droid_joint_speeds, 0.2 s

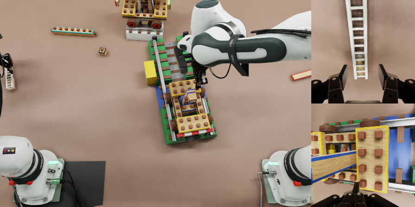R joints 12 11 33 -121 6 114 -57, 312 -150 171, -34 -6 -94, 93 16 -34, 0. L joints 3 21 23 -124 -6 128 13, 428 752 63, -27 -8 -96, 29 -96 0, 55. Camera -93 19 1035, 35 1 -94, 0 -100 -1

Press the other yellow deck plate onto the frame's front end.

[0.00, 0.00, 0.00, 0.00, 0.00, 0.00, 0.00, 1.00, 0.02, 0.06, 0.00, -0.01, -0.03, 0.07, 0.03, 0.37]
